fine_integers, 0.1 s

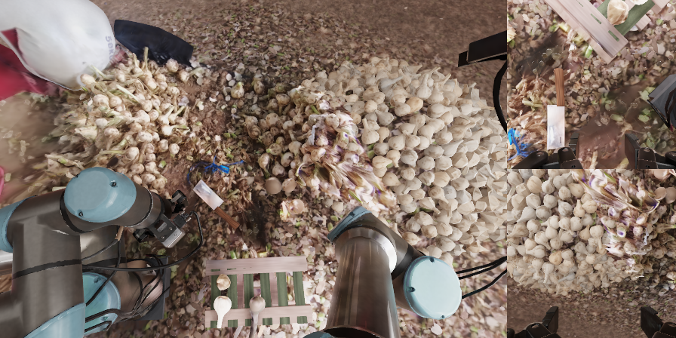R 376 -413 565, 49 0 -87, 0 100 0, 88. L 172 215 268, 0 0 -100, -70 71 0, 53. Camera 82 -5 893, 33 0 -94, -5 -100 -2
37632,-41259,56534,-4,26297,-64,8758,17223,21468,26791,-11956,29022,-25,5313

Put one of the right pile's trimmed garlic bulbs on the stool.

37633,-41261,56536,-4,26297,-64,8760,18407,24395,27598,-13655,28260,-19,5259
